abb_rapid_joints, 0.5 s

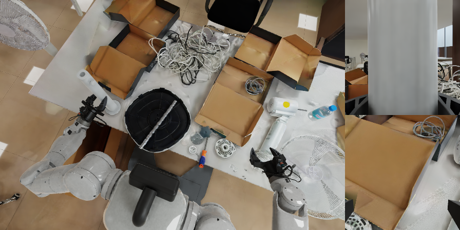R joints 13 30 -34 -113 59 13 24, 363 -413 221, 77 32 -56, 38 -92 0, 89. L joints -47 38 80 -77 -75 -50 -40, 343 490 203, 97 -19 17, -19 -98 0, 52. Camera 100 -35 1120, 29 12 -95, 37 -93 0
T_ROB_R: MoveAbsJ [12.9,30.4,-34.0,-112.6,59.2,13.3,24.1], vmax, fine, tool0;
T_ROB_R: g_MoveTo 89.3;
T_ROB_L: MoveAbsJ [-46.6,37.8,80.3,-76.6,-75.5,-50.2,-40.3], vmax, fine, tool0;
T_ROB_L: g_MoveTo 51.9;

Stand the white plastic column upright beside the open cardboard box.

T_ROB_L: MoveAbsJ [-50.2,43.1,77.3,-74.4,-70.8,-46.6,-43.5], vmax, fine, tool0;
T_ROB_L: g_MoveTo 10.7;
